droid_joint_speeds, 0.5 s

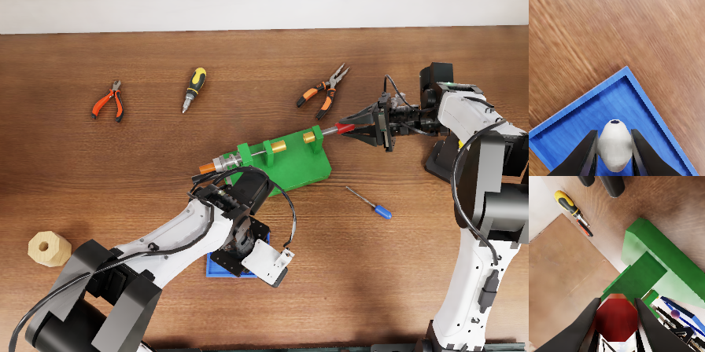R joints -6 132 93 -46 -66 45, 451 -140 82, 12 91 -41, -68 -22 -70, 22. L joints -35 98 51 -43 15 89, 196 60 31, -14 -21 -97, -82 57 -1, 21. Camera 39 34 883, 36 0 -93, -2 -100 -1

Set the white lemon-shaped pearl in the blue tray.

[0.00, 0.00, 0.00, 0.00, 0.00, 0.00, 0.91, 0.00, 0.04, -0.03, 0.07, 0.00, 0.00, 0.92]
